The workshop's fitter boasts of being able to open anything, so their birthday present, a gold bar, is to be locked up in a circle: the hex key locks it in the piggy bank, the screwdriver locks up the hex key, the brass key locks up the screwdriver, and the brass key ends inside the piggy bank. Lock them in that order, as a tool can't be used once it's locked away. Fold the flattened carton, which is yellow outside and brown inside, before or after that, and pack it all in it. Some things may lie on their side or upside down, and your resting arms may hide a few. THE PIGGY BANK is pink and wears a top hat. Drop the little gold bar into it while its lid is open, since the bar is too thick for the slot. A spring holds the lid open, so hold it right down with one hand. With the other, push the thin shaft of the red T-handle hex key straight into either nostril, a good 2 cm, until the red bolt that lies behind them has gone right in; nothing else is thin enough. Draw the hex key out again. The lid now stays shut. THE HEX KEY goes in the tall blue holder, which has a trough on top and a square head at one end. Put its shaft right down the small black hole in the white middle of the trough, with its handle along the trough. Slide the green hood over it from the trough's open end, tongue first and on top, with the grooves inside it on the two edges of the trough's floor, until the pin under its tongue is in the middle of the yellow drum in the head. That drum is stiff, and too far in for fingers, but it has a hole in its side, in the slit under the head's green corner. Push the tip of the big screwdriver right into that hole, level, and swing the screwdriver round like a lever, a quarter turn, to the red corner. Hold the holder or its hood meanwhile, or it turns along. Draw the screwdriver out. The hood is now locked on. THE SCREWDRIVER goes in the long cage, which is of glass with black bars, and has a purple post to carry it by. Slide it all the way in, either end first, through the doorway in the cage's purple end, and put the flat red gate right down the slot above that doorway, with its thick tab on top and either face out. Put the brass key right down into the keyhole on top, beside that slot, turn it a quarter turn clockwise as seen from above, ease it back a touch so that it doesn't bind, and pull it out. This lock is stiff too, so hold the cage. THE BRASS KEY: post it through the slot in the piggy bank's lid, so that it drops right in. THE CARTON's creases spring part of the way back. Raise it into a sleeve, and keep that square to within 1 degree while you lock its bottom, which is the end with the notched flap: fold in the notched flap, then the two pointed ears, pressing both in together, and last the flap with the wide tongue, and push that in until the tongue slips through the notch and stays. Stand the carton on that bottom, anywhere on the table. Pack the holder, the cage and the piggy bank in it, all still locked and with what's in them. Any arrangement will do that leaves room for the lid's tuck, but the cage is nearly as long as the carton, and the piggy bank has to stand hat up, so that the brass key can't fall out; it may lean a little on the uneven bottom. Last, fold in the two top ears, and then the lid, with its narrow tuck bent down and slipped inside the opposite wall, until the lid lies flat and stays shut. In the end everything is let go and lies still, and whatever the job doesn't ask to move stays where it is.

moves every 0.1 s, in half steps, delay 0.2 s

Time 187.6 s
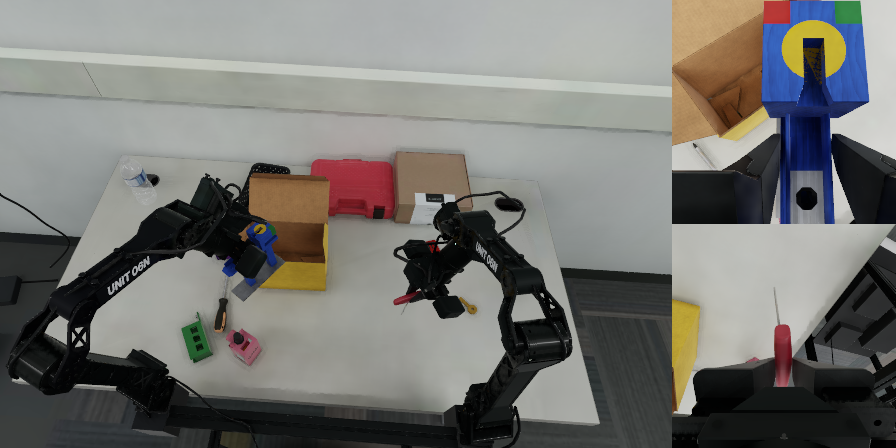C557 R546718342453586479533496406014 L460704359542586528573486433030

L529510466502510502490
L535512455502514500490
L546516442502520500490
L529508464502512500490
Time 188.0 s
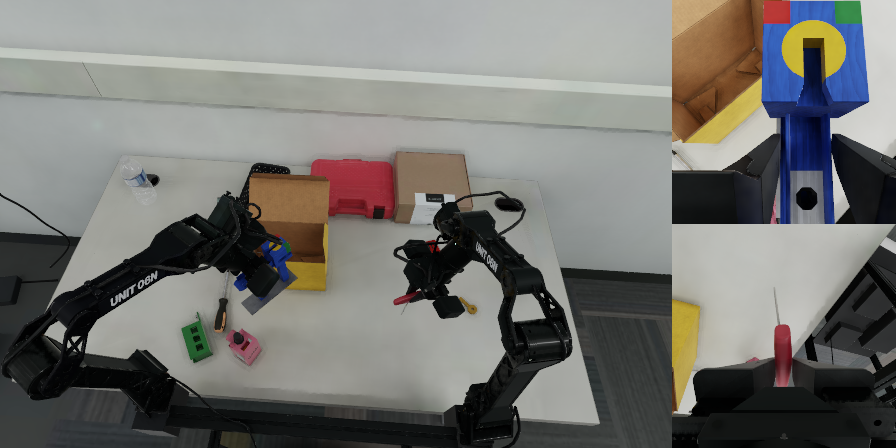C557 R546718342453586479533496406014 L467706351543587524566488426030

L527508462502512500490
L528512452502514500490
L535516439502518502490
L523508460502512500490
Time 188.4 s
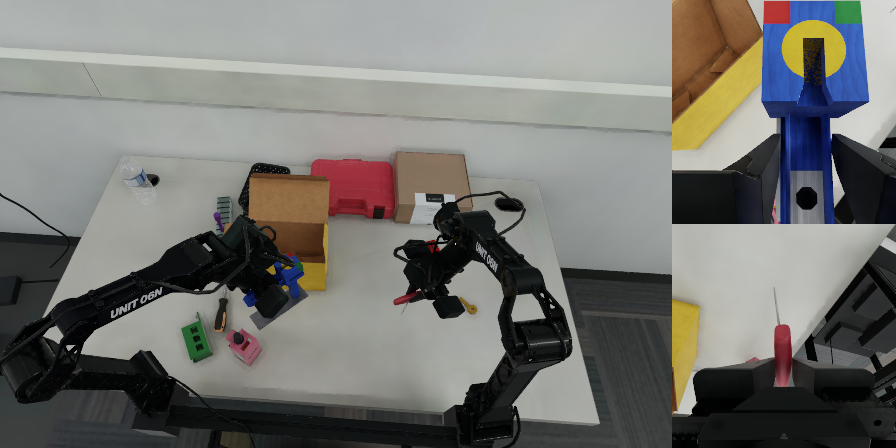C557 R546718342453586479533496406014 L473709341545587521559489420030

L523508462504510500490
L530514451504514500490
L536518445502518500490
L544522468502514500490
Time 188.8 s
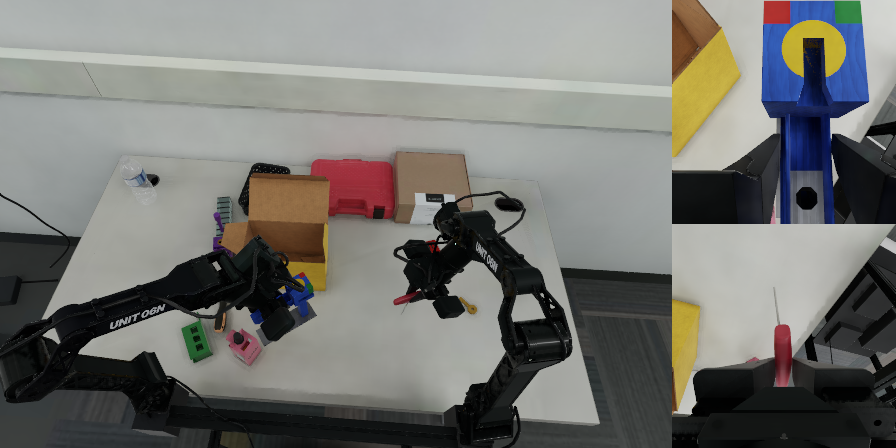C557 R546718342453586479533496406014 L478712332546587518550491414030

L559528487504512500490
L546520496504508500490
L545520511502506500490
L552526526
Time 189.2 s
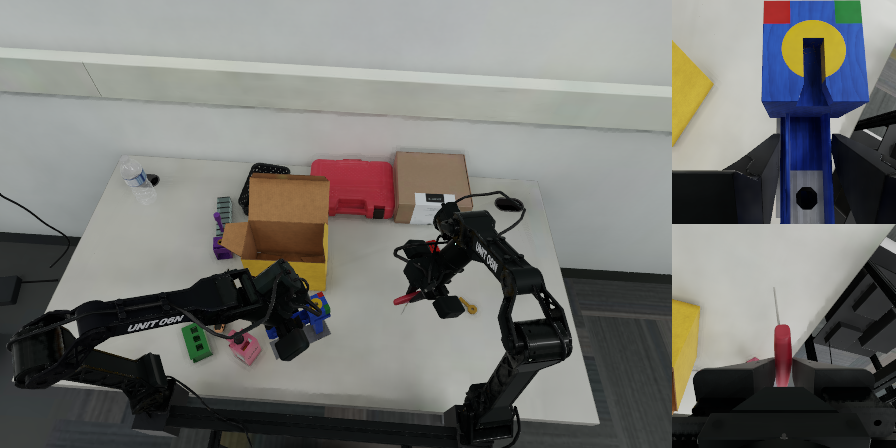C557 R546718342453586479533496406014 L488718328547587515542493410030

L560534529502504500490
L558538528504504500490
L554540526504504500490
L552542528504504500490
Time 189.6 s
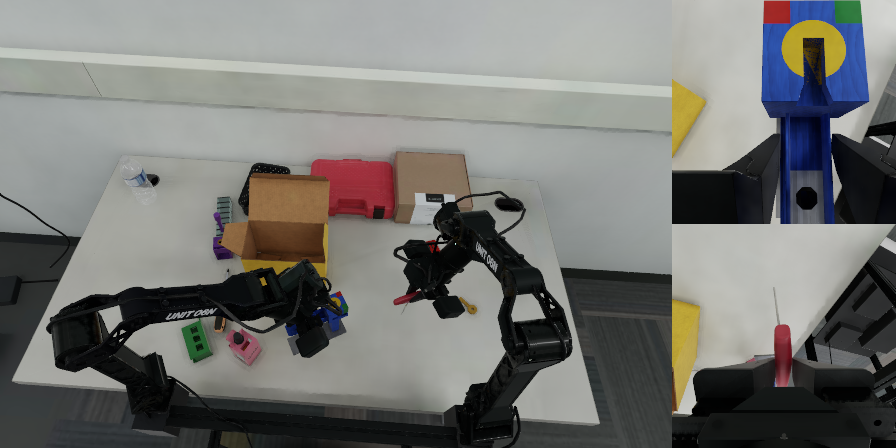C557 R546718342453586479533496406014 L498725332546587515541494409030

L534526519
L531528518502504500490
L540540519
L546552524502504500490
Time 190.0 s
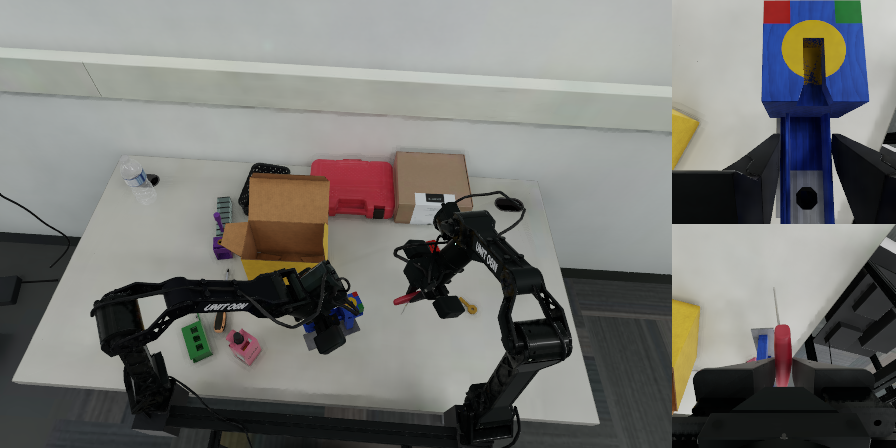C557 R546718342453586479533496406014 L505732336546587514538495408030

L529530516
L527532512502502498490
L529542514502502498490
L529546516502504500490
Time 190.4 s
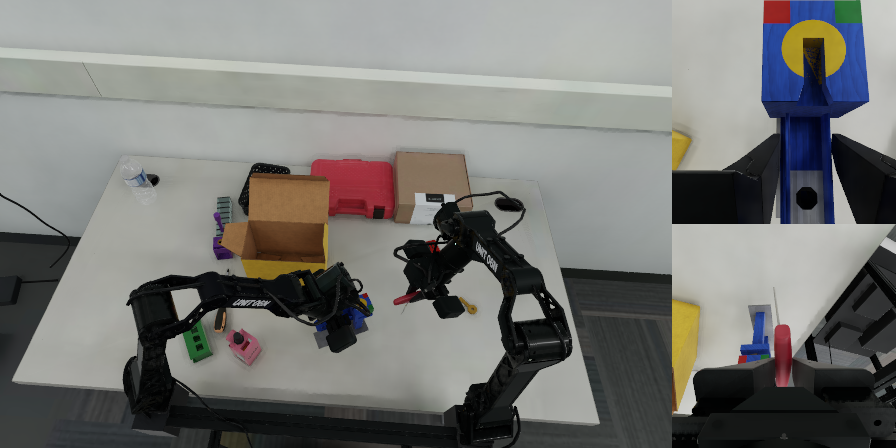C557 R546718342453586479533496406014 L511741339546588514536496407030

L523534514
L515516507
L512514505
L513514507
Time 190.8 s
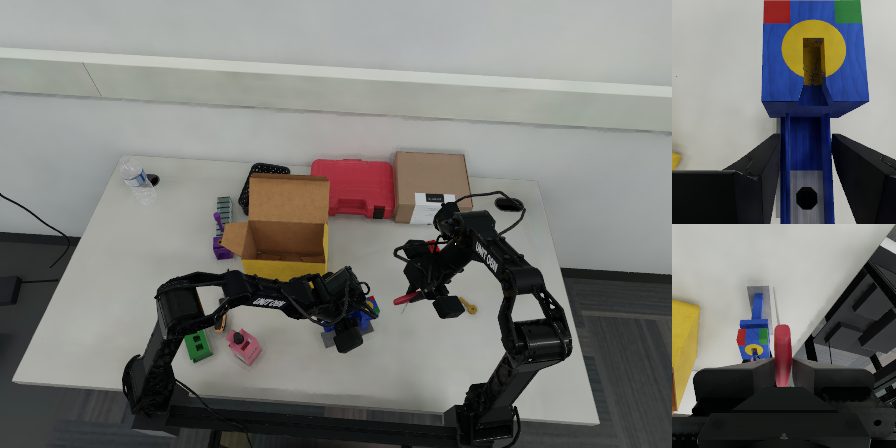C557 R546718342453586479533496406014 L516749341546588514534497406030

L513516507502502500490
L510512505
L508508505
L508508505
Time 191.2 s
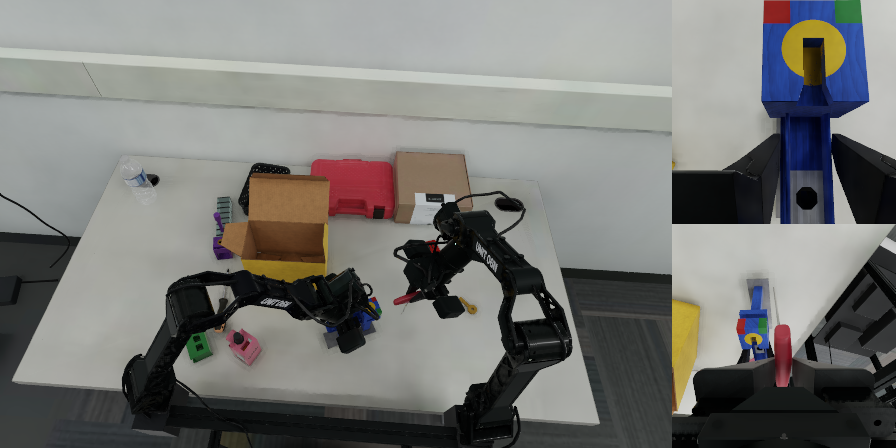C557 R546718342453586479533496406014 L517752342546588514534497406030

L508506505
L506504504
L504504504
L504506504
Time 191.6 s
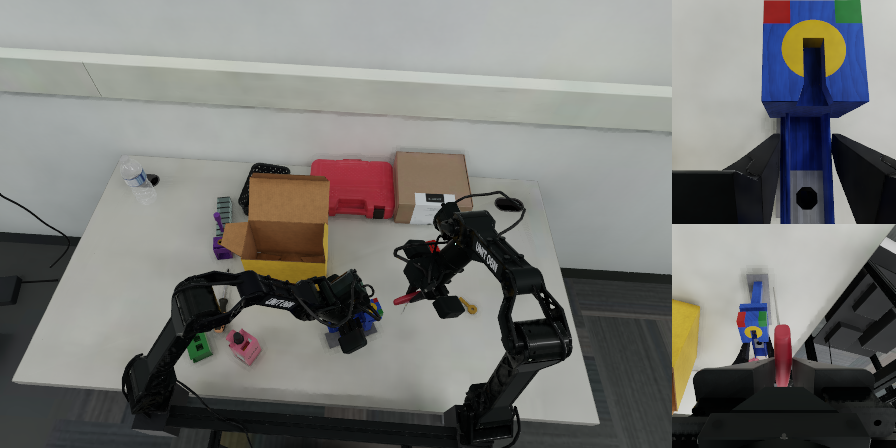C557 R546718342453586479533496406014 L518755343546588514534497406030

L506504502
hold
L504494502
L502494502
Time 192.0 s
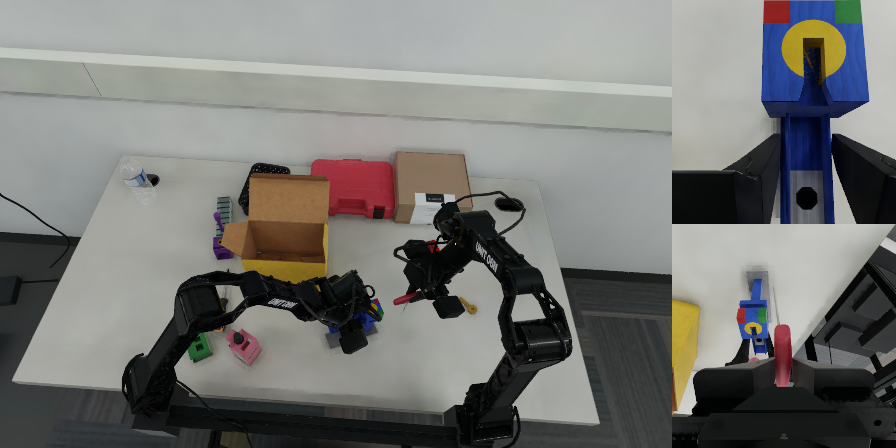C557 R546718342453586479533496406014 L519756343546588514534497406030

L504494504
L502496500
L504496502
L502496502
L502494502
L502496502
hold
L502496502
L502496500
L502496502
L502496502
L504494502
L502500502
L502508502504500498490
L502510502
L500510500
L502508500
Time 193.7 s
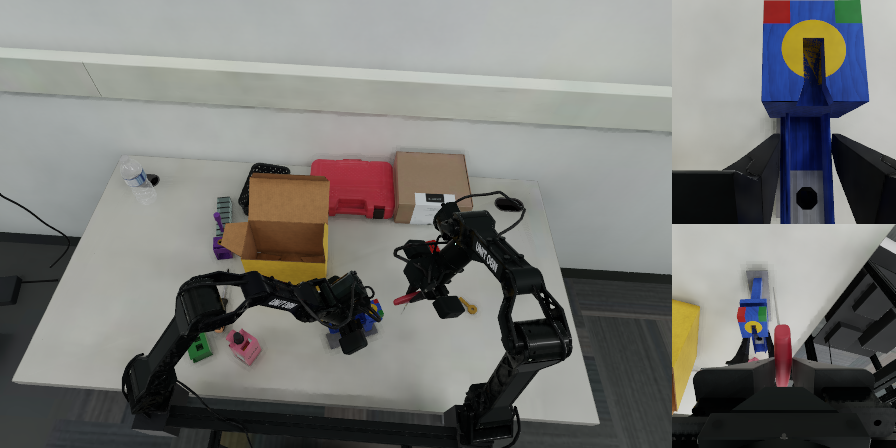C557 R546718342453586479533496406014 L519757343547587515534498406030

L502504502
L502504502
L502504502
L502504502
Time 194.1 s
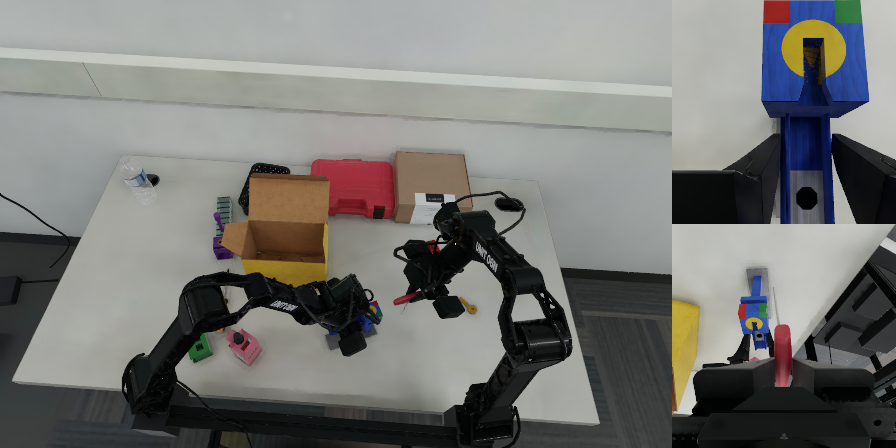C557 R546718342453586479533496406014 L518759343546587515534498406030

hold
L500498502502500498521
L502496504502500498521
L502498502500500498518
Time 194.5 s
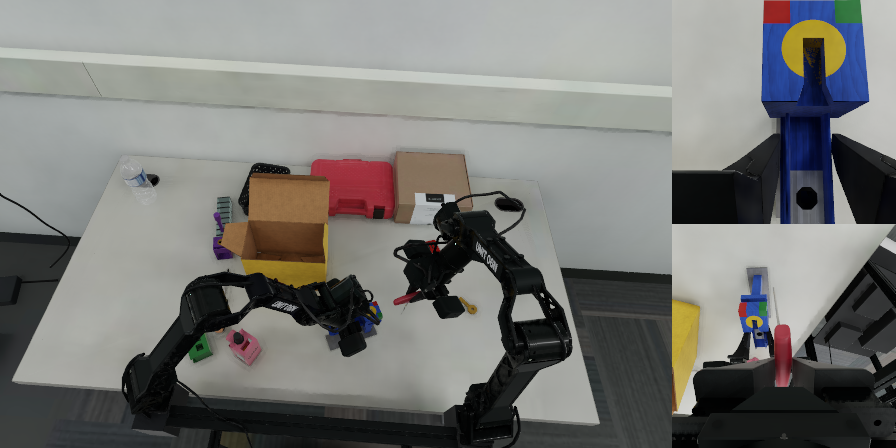C557 R546718342453586479533496406014 L519760343547587516534499406039

hold
hold
hold
hold
